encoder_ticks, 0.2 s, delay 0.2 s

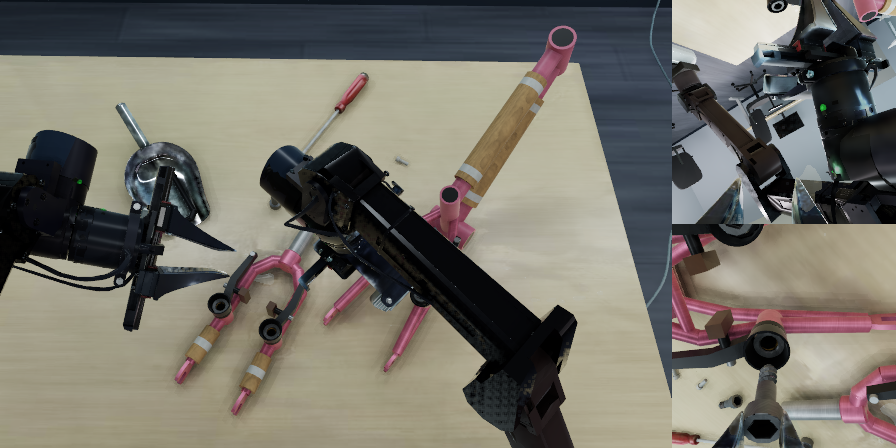R joints 45 126 133 -93 21 -176, 350 -43 161, 25 -21 -94, -61 72 -33, 20. L joints -8 84 87 -77 63 -73, 264 117 295, 1 -90 -43, 85 -22 48, 26. Camera -11 -6 849, 50 0 -86, 0 -100 0
2555,3480,3556,986,2289,45,20,1962,3005,3040,1171,2765,1213,26

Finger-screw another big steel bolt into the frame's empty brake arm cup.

2555,3481,3556,977,2292,45,0,1962,3005,3040,1171,2765,1213,28
